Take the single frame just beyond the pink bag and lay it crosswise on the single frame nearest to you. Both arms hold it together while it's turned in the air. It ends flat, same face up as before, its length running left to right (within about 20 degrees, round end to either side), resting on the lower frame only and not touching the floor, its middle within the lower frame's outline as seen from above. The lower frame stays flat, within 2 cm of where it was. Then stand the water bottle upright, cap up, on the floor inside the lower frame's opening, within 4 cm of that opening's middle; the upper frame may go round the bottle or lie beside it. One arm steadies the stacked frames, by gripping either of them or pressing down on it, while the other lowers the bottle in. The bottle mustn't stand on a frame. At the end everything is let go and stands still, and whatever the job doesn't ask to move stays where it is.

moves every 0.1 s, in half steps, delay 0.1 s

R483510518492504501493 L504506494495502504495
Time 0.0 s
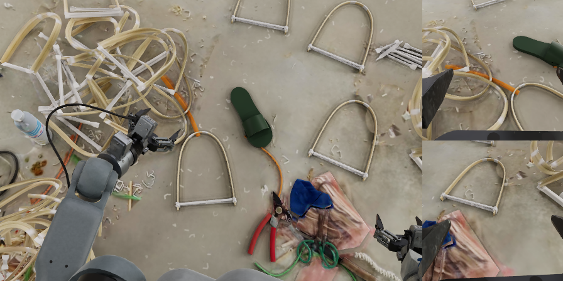C574 R627807290506560580600500492102e594739150 L473800357547554570582504442102e413744219

R466520537482508502493 L508510487492506507495
R449514557482508504485 L512508486490508508487
R450514560482508502489 L514512485488508508490
R453514555482508502493e575506568 L515510487490506508493
R453514555482508504488e648462580 L514510485490506508490
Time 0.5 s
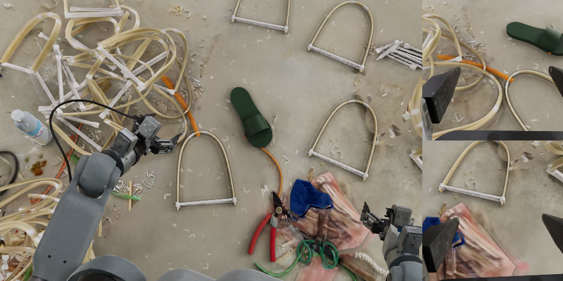C574 R617813301510573567598502482086e598745164 L475803354546564562578503438088e410742223

R459522547477506499489 L513510483490508509491e471482528
R456524546479504501492 L513508487492508509494e469480533
R457522550480504502488e570484618 L512510486490508508490
R462524550478508503490e552488628 L513514483488508508491
R466520551479508501492 L514510485490506508493
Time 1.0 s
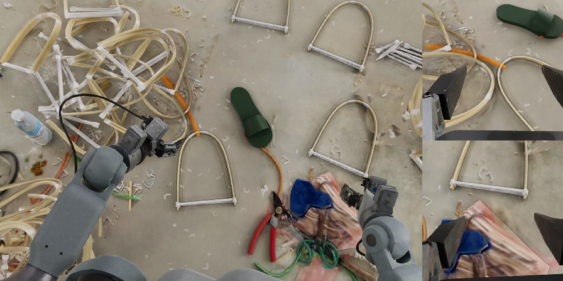C574 R605819312512586550597501475067e620740189 L478807349544573552574503433073e404739230

R462520552482508502488 L514510485490506508490
R459524554480508504489e498504614 L514510485490508509491e459462554
R464524552482508504493e492500610 L513510487490508509494e433434579
R471528554490510501490 L507514483491508511490
R471534552494512500491 L510516480489508512491
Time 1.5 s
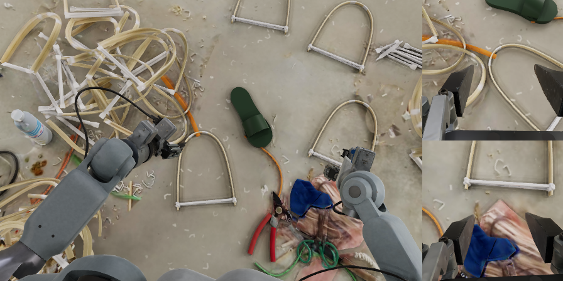C574 R595824325512593536595501467053e620741216 L480809346541580543570502429061e397730244

R467538549494514502494e469506578 L513514481489508510493e465434585
R476538548501514497493e480496568 L508512485491508511489
R491536543506512494495 L508514485492506509491
R485534532507508496500 L506512487494506506494
R490528527505508496500 L504508492496504506500
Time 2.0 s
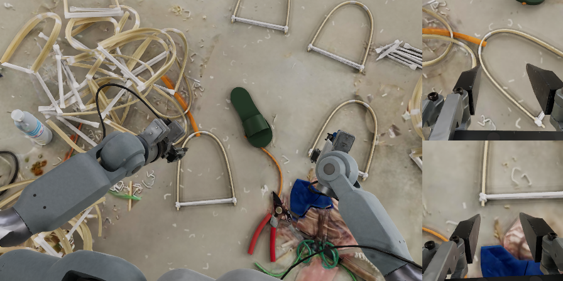C574 R588833336517592537590500457043e613743229 L483812342537586534566501425047e391718260

R492520520503506497500e494492527 L501506496496502506500e496472539
R495516516505504496500e502488525 L503506495496502506494e497474537
R499512517507502496500 L501506497497502505494
R497514511506502498500 L501504496
R495512510504504499500 L499504496497502503500
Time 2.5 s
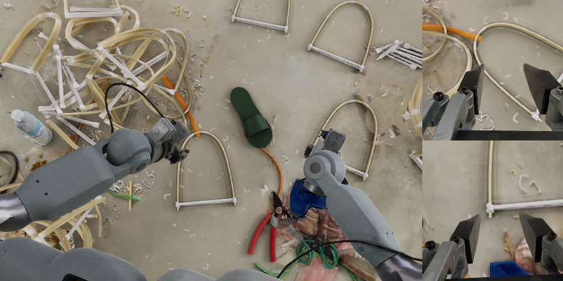C574 R586837341520589541589501454043e610744234 L484814340534589531565501424041e390713268

R496514508503504497500 L501504496e500480525
R494514508503502497500 L500504500499502503500
R497514505503502497500 L501504497497502503500
R499508503
R497506499
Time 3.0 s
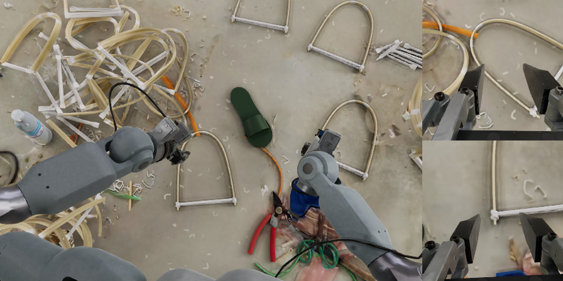C574 R586839343523587543588500452043e607745235 L485814339533590528564500423041e391711272

L496502501
L496502499
hold
hold
hold
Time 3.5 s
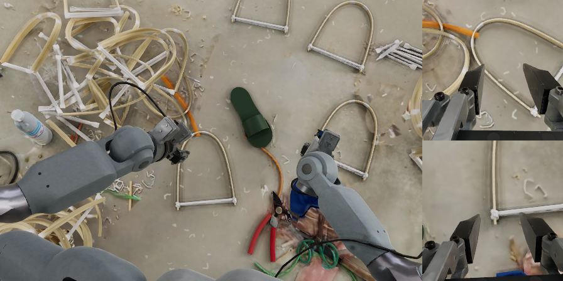C574 R586840342523587542588500452043e606745236 L484815339533590528564501423041e391711272

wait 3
R505522515500500500491
R509544529500500500491
R519556534500502500494
R526560536
R527556531
R526552527
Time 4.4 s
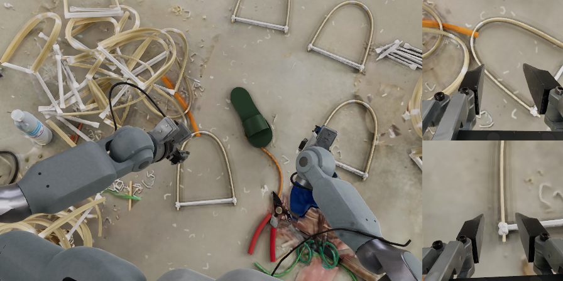C574 R587853351522587543588502452034e598745243 L484815339533590528564501423041e391711272

R526554527
R523540518
R521526508
R518512505
R508504506
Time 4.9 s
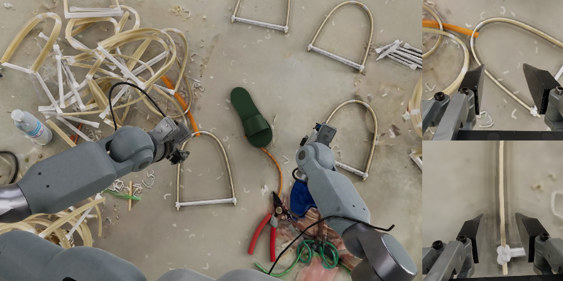C574 R590862355523588543588501452034e590745251 L484815339533590528564501423041e391711272

R506500504500500500466
R503498503500500500466
R503496503499500498477
R503496503
R503496503
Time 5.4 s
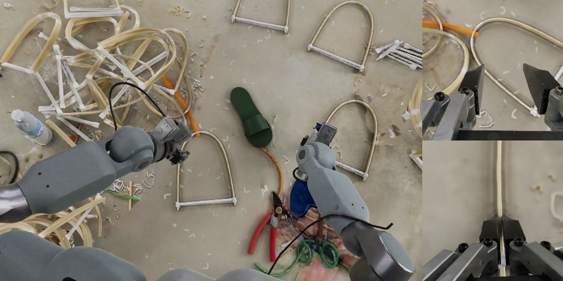C574 R590862355523588542588500452004e590744251 L484815339533590528564501423041e391711272

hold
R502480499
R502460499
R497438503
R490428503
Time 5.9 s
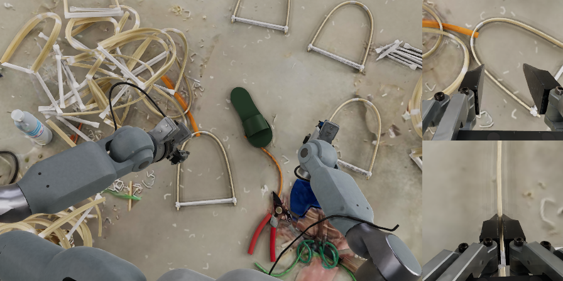C574 R592855355525588541587499451004e594744249 L484815339533590528564501423041e391711272

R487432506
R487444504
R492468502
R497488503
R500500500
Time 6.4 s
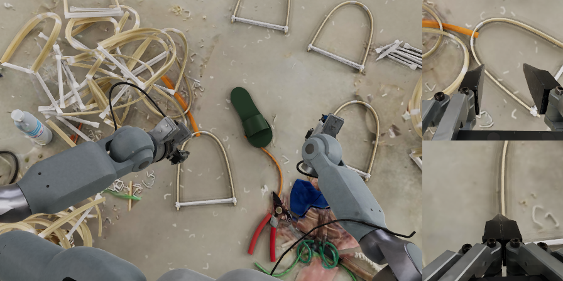C574 R591844355524587542588500452000e600743246 L484815339533590528564501423041e391711272

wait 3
R499518492500500500534
R499534484500498500534
R499558477500498500527
R498570480500498500509
R503564491
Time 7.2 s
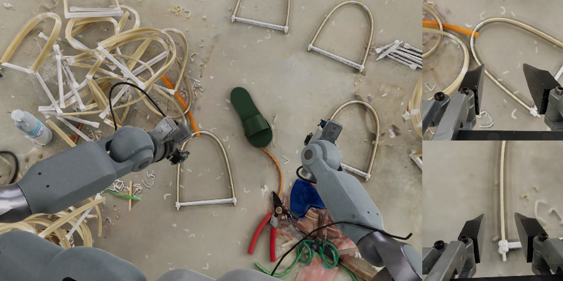C574 R590853353522587544588501453033e598744246 L484815339533590528564501423041e391711272

R510554499
R513536506
R513524506
R506512506
R501508504
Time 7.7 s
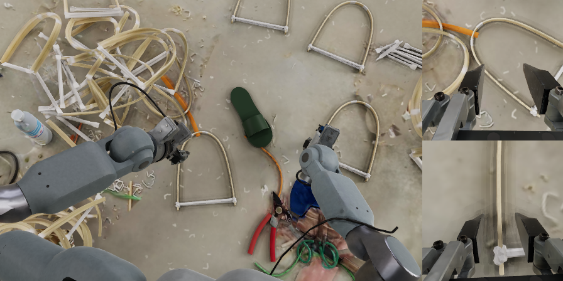C574 R592862354523587543588500453034e592745249 L484815339533590528564501423041e391711272

R499502504500500500466
R499500503500500500466
R498500501500500500477
hold
hold
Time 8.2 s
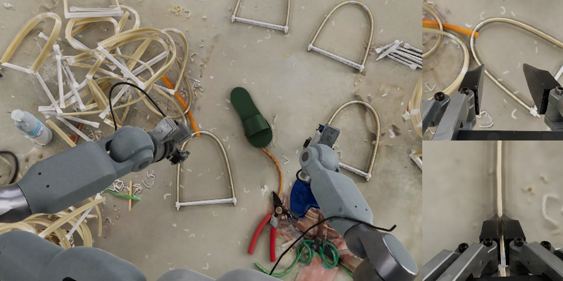C574 R592862354523587543588500453004e593744249 L484815339533590528564501423041e391711272

hold
R498480501
R498462501
R499440503
R494428502
R493432504
R491442505
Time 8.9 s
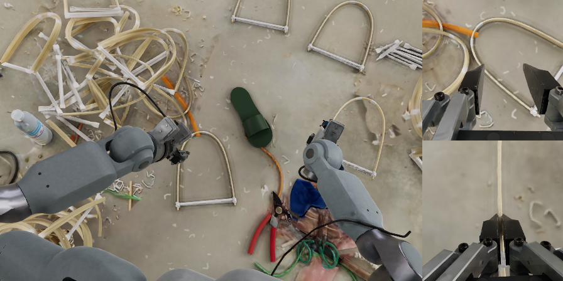C574 R593849354523588542588500452004e599743246 L484815339533590528564501423041e391711272

R495466504
R499486503
hold
R504500499e508494504
R504500499e508494504
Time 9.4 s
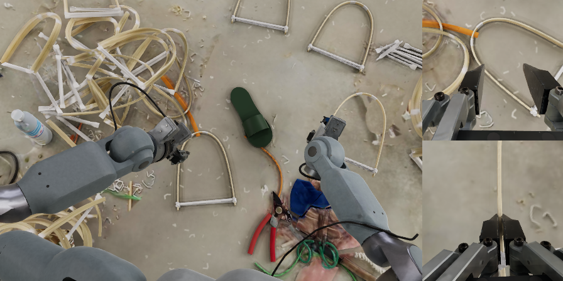C574 R591845354522588543588501453004e602743245 L484815339533590528564501423041e391711272

R506496500
R506498500
hold
hold
hold
hold
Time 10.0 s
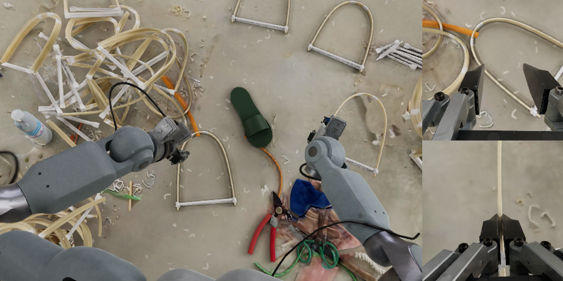C574 R592845354523587543588500453004e603742245 L484815339533590528564501423041e392711273

hold
R487490494 L527502510502506499500
R477478488 L552504519502512499500
R463476485 L569504524501514497500
R459476484 L568506526501514497500
R460480481 L565506525501512497500
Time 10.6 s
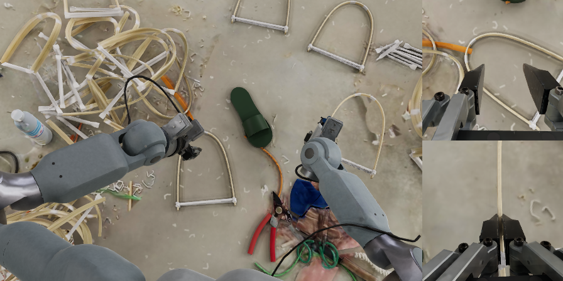C574 R587840351523587543588500453004e604743243 L497815343537589526556501417041e397714281

R458482482 L563506526501512497500
R458484482 L566506527501514497500
R458486482 L563506526502514499500
R456488483 L563506526502514499500
R453490480 L565508525501514497500
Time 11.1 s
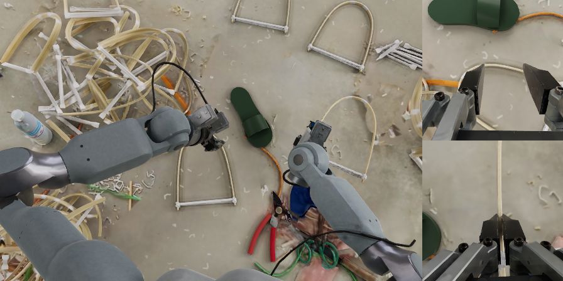C574 R579837347524587543588500452004e603744241 L514816349542588522546501411041e408717293

R451492480 L563508526501512497500
R451494480e494504500 L564506528501512497500e552494550
R453496480e494504500 L566506527501512497500e556486555
R454496481 L562506528502514499500
R452498482 L561506526502514499500
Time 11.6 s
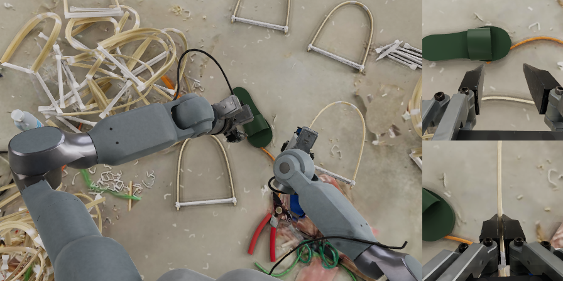C574 R569835343523587543588500452004e601746240 L531818355546587518535500406041e421718304

R451500478 L564506529501512497500
R453500480 L562506528501512497500
R453500480 L562508528502512499500e564484540
R455500479 L562508528502512499500e570480540
R455500479 L562506528502514499500
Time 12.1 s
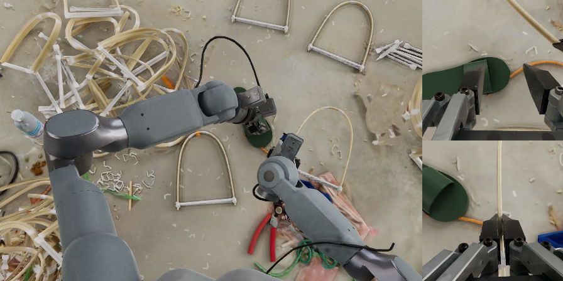C574 R559835338523587543588500452004e598748239 L549819360550586513523501403041e437718312

R456500481 L558508529501512497500
R458500482 L553508527501510497500
R463500483 L544506524500508500500
R470500487e494498508 L536504520500508500500
R480500492e501494510 L520502517
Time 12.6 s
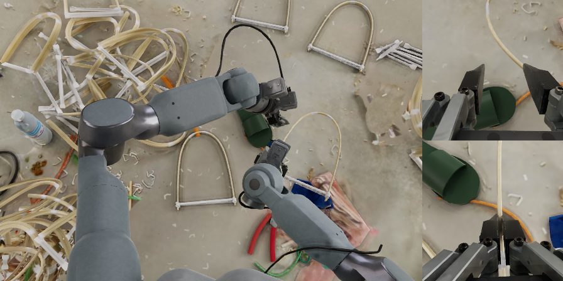C574 R551835333523588543588500452004e594750238 L562820365553584508513500401041e452717317

R484496497 L513504513502502499500e525486511
R484496495 L518504509500504500500e527486510
R481498494 L520502508
R484500495 L518502509502504499500
R485500494 L513504506
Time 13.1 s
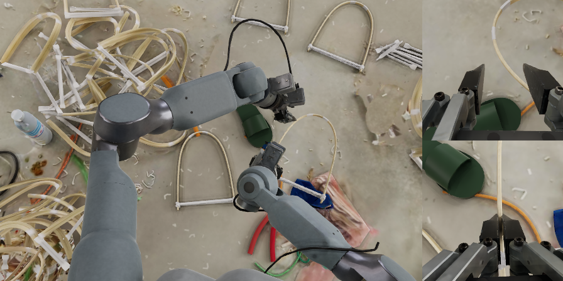C574 R548835333523587543588500453004e594750240 L566820368554584507511501401041e458715319

R487498494 L512504504
R487500494e502494508 L514500504500504500500
R485500494e504494511 L515500506
R491496499 L508500506
R496498499
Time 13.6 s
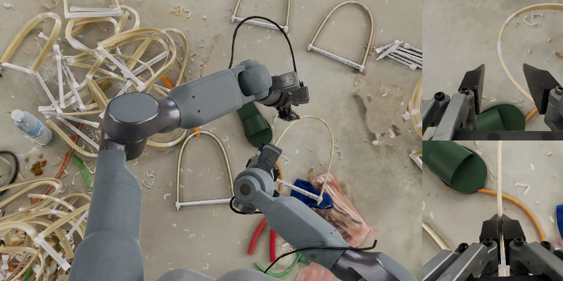C574 R546835331523587543588500453004e594749241 L569821369554584506509501400041e462715319

R496498501
R496498501
R496498499
R496498499
R496498499
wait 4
L513514502
L525528506
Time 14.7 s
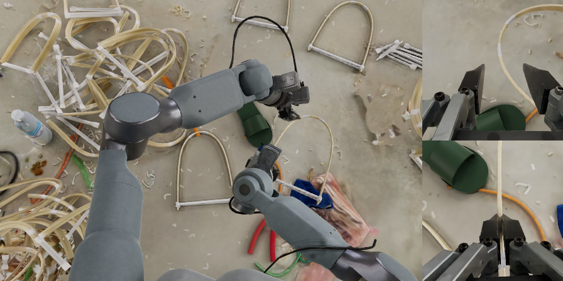C574 R546835332523587543588500453004e594749241 L570821369554584506509502400041e465716319

L528540503498500501494
L519540506498498501494
L511534509501498502495
L509528508
L506518504
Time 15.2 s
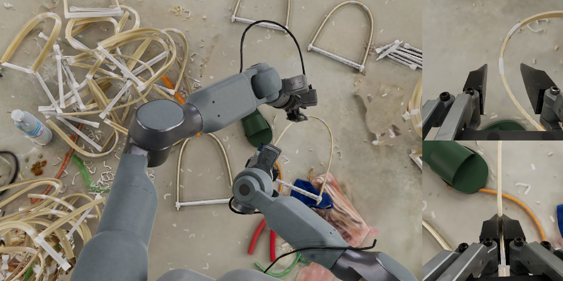C574 R546835332523587543588500453004e594749241 L577829370554584505508501400035e475720316

L503516503
L503516503
L506516500
L504516501
L503516501
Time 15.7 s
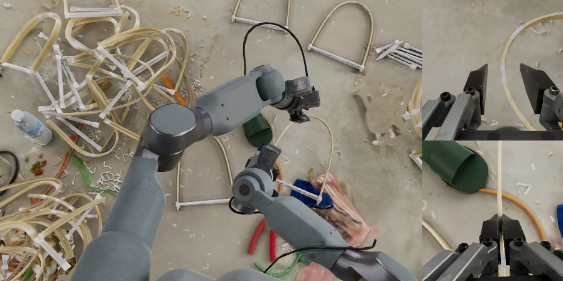C574 R546835332523587543588500453004e594749241 L579832370554584505508501400035e481721315

L504516501
L502512499
L498506501500498500466
L496504501500498500466
L496502501500498500478
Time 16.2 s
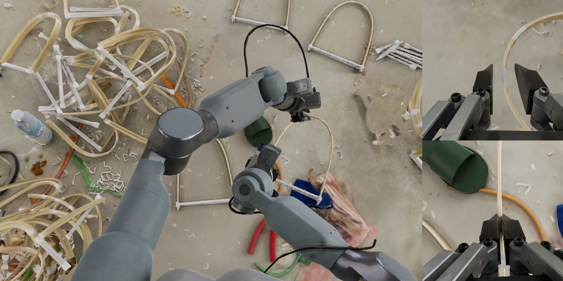C574 R546835332523587543588500453004e594749241 L580834370554584505508501400009e483722313

L499500503500498500492
L499500503500498500492
L499500503500500500492
hold
hold
hold
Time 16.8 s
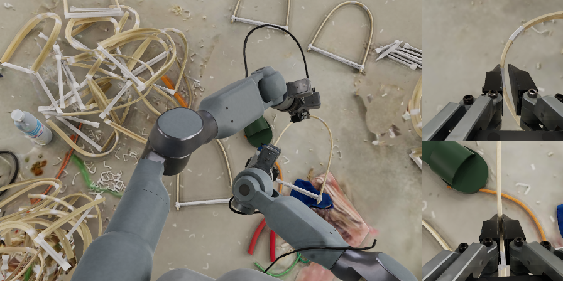C574 R546835332523587543588500453004e594749241 L580834370554584505509501400009e480723313

hold
R488502489500490500496 L473502502500490500492
R476504478500480500496 L448502502500478500492
R467504469500472500496 L431504495500474500492
R469504464500472500496 L437500487499476498492
R475504468500476500496 L447498486499480498492
R474504471500476500496 L444500485499478498492
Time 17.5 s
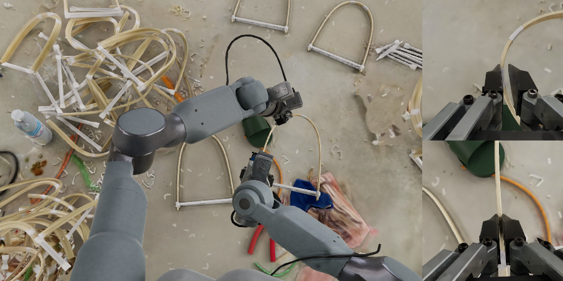C574 R539835326513587547596501472005e599748238 L563836371551584517530501405009e461725313

R475506470500472500496 L441500486499474498492
R476504472498474501496 L444500485497478499492
R479502473500476500496 L446496484499478498492
R479502475500474500496 L441496486499476498492
R479504473500474500496 L446500482499478498492
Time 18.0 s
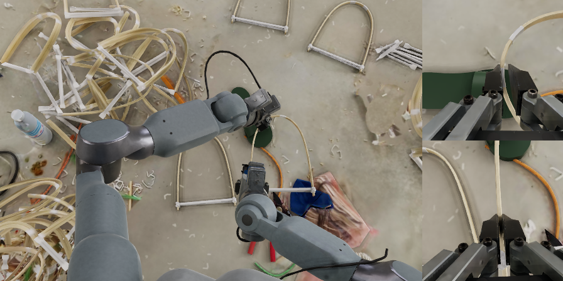C574 R532836319502587549600501495005e604746237 L546836369545584529552501414009e444728308

R482504477499474498496 L446498484499478498492
R481504475499472498496 L441500479499474498492e446500476
R482502478500476500496 L444500483500476500492e454496481
R485502480500476500496 L449500479500480500492
R485502480500472500496 L441500479499476498492
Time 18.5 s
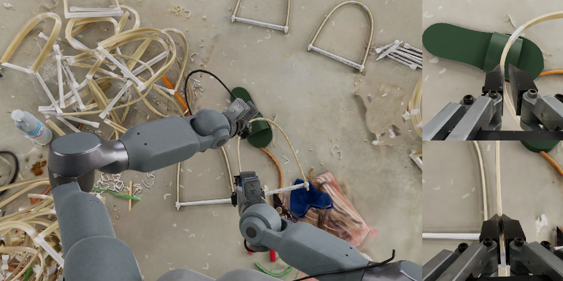C574 R527837314491587548598500517005e608743238 L530837365538584538569501428009e430729301

R486504482500476500496 L447500479499478498492
R488504483500476500496 L448500477501476497492
R488504483499472498496 L441500475501474497492
R490504482499476498496e518468530 L450500474499478498492
R491502486500476500496e518464534 L450500474500478500492
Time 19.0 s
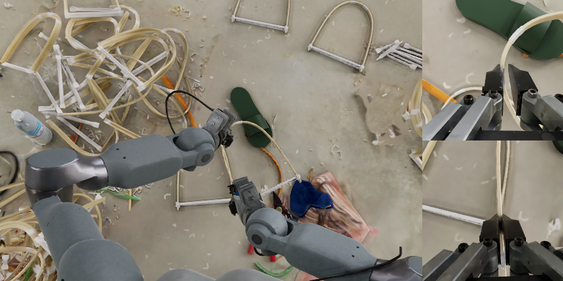C574 R522838309480587544592501539004e612738241 L514838360529584546584501445009e420730294

R492502488500470500496 L443500473500472500492
R492504488499476498496 L453500473499478498492
R492504490499476498496 L455500473499478498492
R491504490502472499496e507462540 L444500470499472498492
R494504494500476500496e503462541 L455500473499478498492
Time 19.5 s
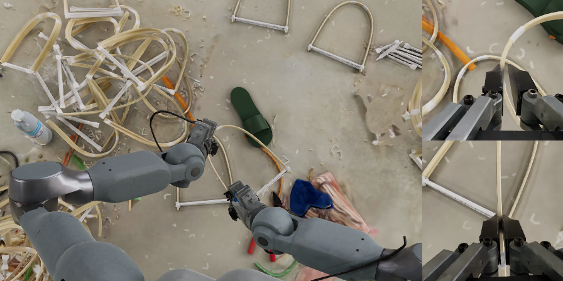C574 R519838306470587539580501560004e615731248 L499838353517584551594501467009e413730287

R492504496499474498496 L455500473500478500492
R493504498501470497496 L448500469500472500492
R494504496501478497496 L459502471499478498492
R493504498500476500496 L458502469499478498492
R490504501500470500496e487462544 L448502464499472498492
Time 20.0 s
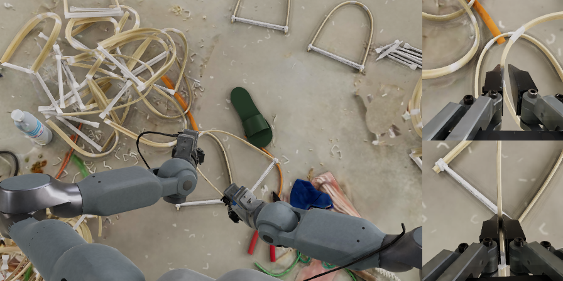C574 R516839304462587531564501577004e614723256 L486839346505584554599501489009e408730281

R494504502499478498496e487468538 L463500472499478498492
R496506506501476497496 L463502470500478500492e488508470
R492510507502470499496 L454506462502470499492e488512464
R496508506499478498496 L469506468499478498492
R496524506499482498496 L474524473499482498492
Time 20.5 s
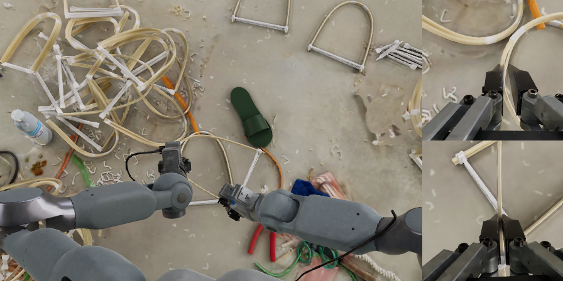C574 R512840304456587521545501589004e610718264 L474841338492584553599502512009e406732274

R495540510502478499496 L472536473501480497492
R496544506500478500496 L473542469499480498492
R501542508501490497496e479530494 L487540481497490499492
R502538508e489538480 L500538494
R503534503500500500496 L504534494
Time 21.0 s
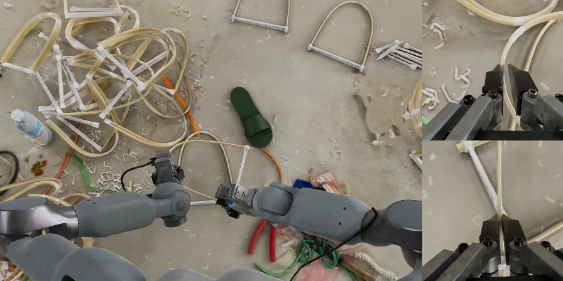C574 R510850305454588516533500594004e604721266 L468850334486584552597501524009e407735271

R504528505 L504528494
R504522505 L505522496e510516486
R503518503e497522484 L505520496e510516486
R503510503e503520482 L504512494
R503510503 L505510496
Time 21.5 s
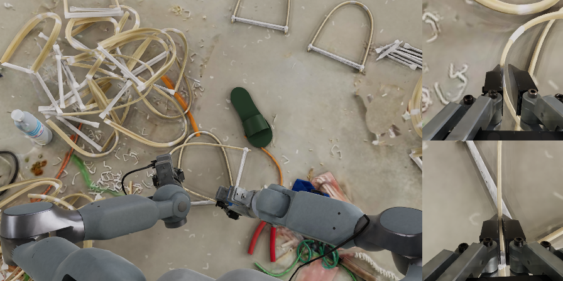C574 R510855305454587516532500595004e602726263 L468855333486584552597501525009e409738269

R504512505 L508514498
R504516505 L508516498
R504514505e498518486 L506514498
R504508505e501514485 L506508498
R504502505 L508504498
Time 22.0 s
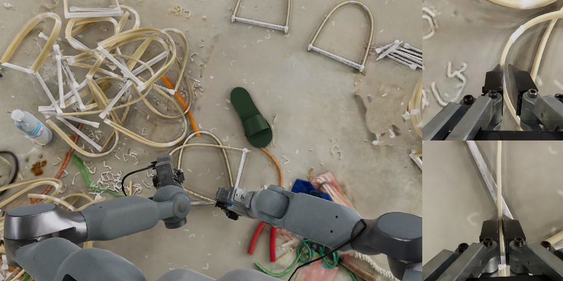C574 R510858305454587516532500595004e601729261 L468858333486584552597501525009e410739269

R504500505 L508502498
R506500504 L508502498
R506500504 L508500498
R506500504 L508500498
R504500505 L508500498
R503500503 L508502498
R503500503 L506502498
L505500496
L505500496
L505500496
L503500497
L503500497
L503500497
L503500497
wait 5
L503502497500498500515
L503502497500498500515
L502500499500500500512
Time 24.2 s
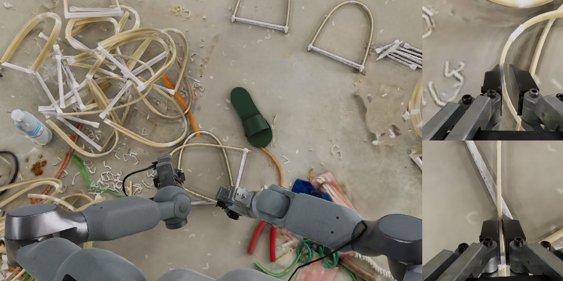C574 R511858306454587516533499594004e602730260 L471858332487585551597500524020e411740268

R496500495 L484498509
R496500493 L487498511
R496500493 L492498507
R496500495 L496498506
R498500494 L501474489503500501507
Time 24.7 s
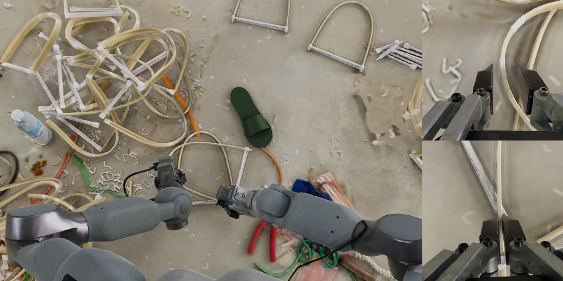C574 R511858306454587516533500594004e602730260 L469858333486584552597501524023e410739268

R499500496 L504450473500500500507
R499502496 L512438460499500498516
R499502498497500499496 L512436460499500498512
L512436460499502498508
R501502502499500496496e499512490 L496434468502502499514
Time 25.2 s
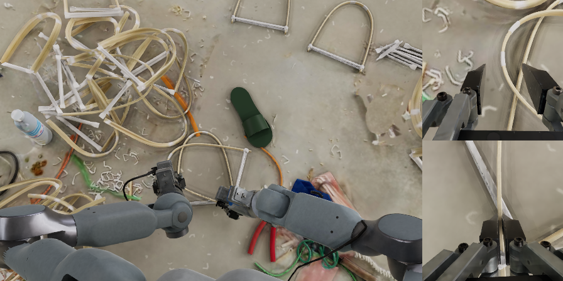C574 R510858305454588515532501595004e601730260 L469844325485584552597502525039e404733267

R503502503e499512490 L485434473502500499513e463464485
R503502501499502496496 L479436475502500499508e461460483
R506502500 L468444485501500497512
R505502503 L454450494502500499511
R505502503 L448452502504500501508
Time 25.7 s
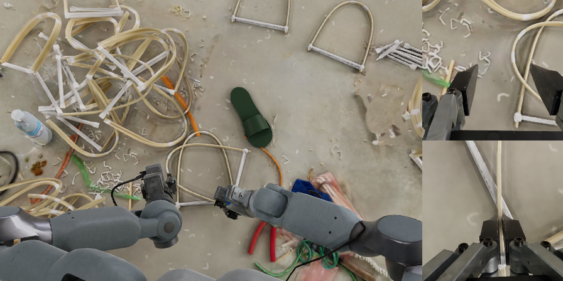C574 R510858305456589515533501595004e601731260 L461829322485583554597501525060e395722266

R505502503 L449458504504502499510
L444464508502502499509
Re501510489 L439466512503500501506
Re503510489 L439468512504500501510
L439470512504500501508
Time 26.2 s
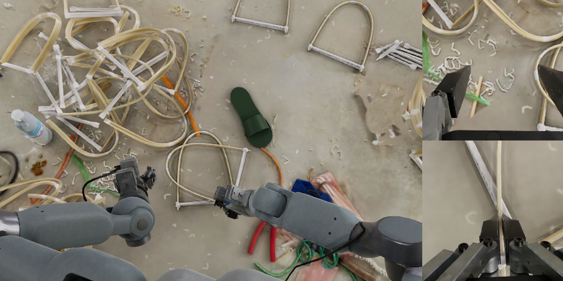C574 R510858306457589515532500595004e601732259 L446819324485581557597500525072e386703268

L438470510503500501506
L439468512503500501509
L437468512503500501508
L437470512503500501506
L435474513505500503508
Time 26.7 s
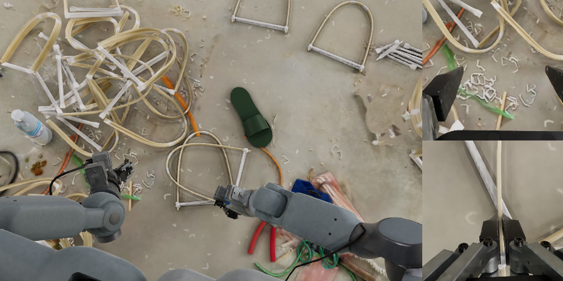C574 R510858306457589515532500595004e601732259 L430811328484579560597500525085e384682271

L432478512503500503507
L429480508503500501505
L427478515505500503506
L426482512503500503505
L426484512
